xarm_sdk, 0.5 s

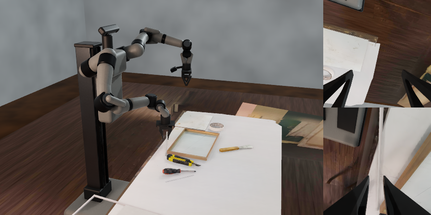R 360 -69 32, 0 0 -100, 95 32 0, 25. L 320 460 208, 1 1 -100, -29 96 1, 89. Camera 930 -1647 823, -33 88 -34, 94 35 0
right.set_servo_cartesian([360.4, -69.1, 32.5, -179.7, 0.1, 108.7])
right.set_gripper_position(233)
left.set_servo_cartesian([319.8, 460.2, 208.3, 179.6, 0.4, -162.9])
left.set_gripper_position(842)

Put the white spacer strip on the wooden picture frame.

right.set_servo_cartesian([364.1, -68.4, 34.8, -180.0, -0.1, 108.6])
right.set_gripper_position(247)
left.set_servo_cartesian([319.1, 458.8, 207.1, 180.0, 0.2, -163.0])
left.set_gripper_position(840)
